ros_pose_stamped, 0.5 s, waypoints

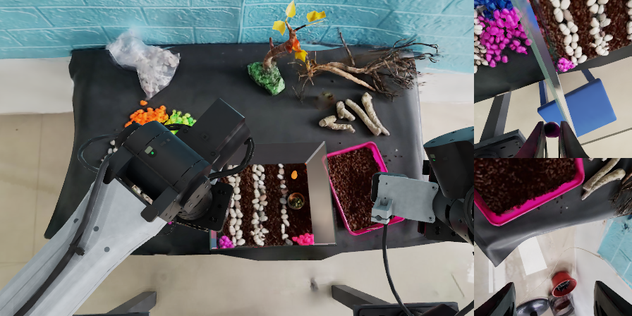R 242 -272 226, 34 -24 -91, 93 -3 36, 55. L 220 82 190, -11 -9 -99, -29 -95 12, 12. Camera 174 37 729, 24 -2 -97, -3 -100 1
right_pose: {position: {x: 0.2419, y: -0.2723, z: 0.2260}, orientation: {x: 0.718, y: 0.662, z: 0.044, w: 0.211}}
right_gripper: {position: 0.0554}
left_pose: {position: {x: 0.2204, y: 0.0823, z: 0.1903}, orientation: {x: 0.986, y: -0.148, z: -0.050, w: 0.055}}
left_gripper: {position: 0.0117}

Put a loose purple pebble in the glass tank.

right_pose: {position: {x: 0.2417, y: -0.2722, z: 0.2258}, orientation: {x: 0.718, y: 0.663, z: 0.044, w: 0.210}}
right_gripper: {position: 0.0560}
left_pose: {position: {x: 0.2378, y: 0.0397, z: 0.1912}, orientation: {x: 0.882, y: -0.470, z: 0.001, w: 0.023}}
left_gripper: {position: 0.0079}
